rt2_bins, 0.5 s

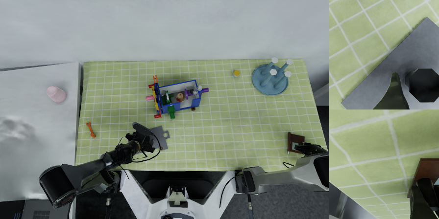R 149 -588 26, 49 -11 -87, 23 97 1, 16. L 186 141 47, 43 -25 -87, -50 -87 0, 53. Camera -4 -1 999, 33 5 -94, 0 -100 -6

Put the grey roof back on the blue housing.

0 128 128 128 128 128 128 245 128 128 128 128 128 127 198
